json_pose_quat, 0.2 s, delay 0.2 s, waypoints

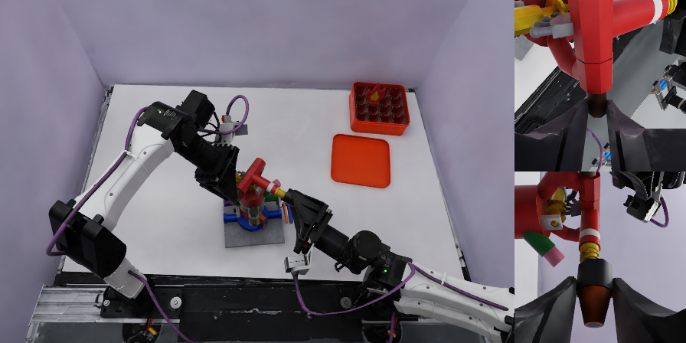R 180 -72 251, 56 83 6, -3 -5 100, 32. L 194 69 257, -15 -65 -75, -42 -64 64, 17. Camera -166 15 965, 51 0 -86, 0 -100 0
{"right": {"position": [0.180, -0.072, 0.251], "rotation": [0.213, 0.202, 0.657, 0.694], "gripper": 0.032}, "left": {"position": [0.194, 0.069, 0.257], "rotation": [0.356, 0.906, -0.227, 0.004], "gripper": 0.017}}

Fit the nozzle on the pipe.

{"right": {"position": [0.180, -0.072, 0.246], "rotation": [0.210, 0.200, 0.662, 0.691], "gripper": 0.000}, "left": {"position": [0.194, 0.070, 0.257], "rotation": [0.357, 0.906, -0.228, 0.004], "gripper": 0.000}}
